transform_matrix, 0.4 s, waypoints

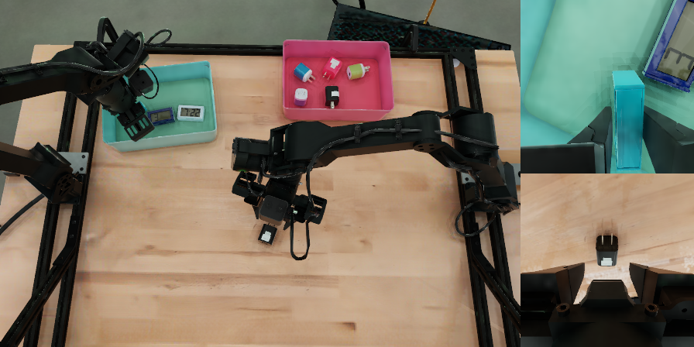R -66 3 65, -47 16 -87, -33 -94 1, 53. L 187 330 34, 17 -2 -99, -80 -58 -12, 17. Camera -224 27 899, 29 0 -96, 2 -100 0
right matrix: 0.818 -0.332 -0.470 -0.066 -0.292 -0.943 0.158 0.003 -0.496 0.008 -0.868 0.065; gripper: 0.053
left matrix: 0.573 -0.802 0.169 0.187 -0.811 -0.584 -0.023 0.330 0.117 -0.124 -0.985 0.034; gripper: 0.017

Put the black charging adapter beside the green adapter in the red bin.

right matrix: 0.823 -0.322 -0.469 -0.087 -0.282 -0.947 0.155 0.010 -0.494 0.005 -0.870 0.021; gripper: 0.052
left matrix: 0.569 -0.806 0.166 0.186 -0.814 -0.580 -0.027 0.329 0.118 -0.120 -0.986 0.040; gripper: 0.032
